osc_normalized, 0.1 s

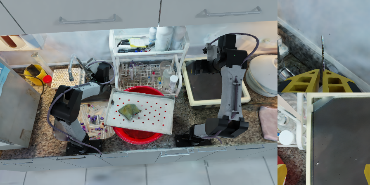R 274 -347 307, 47 3 -88, 1 -100 -3, 94. L 463 232 145, 88 36 -32, 46 -81 37, 2. Camera -197 -5 967, 48 -1 -88, -6 -100 -2

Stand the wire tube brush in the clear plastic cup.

[0.000, 0.000, 0.000, 0.000, 0.000, 0.000, -1.00, 0.000, 0.000, 0.000, 0.000, 0.000, 0.000, 1.00]
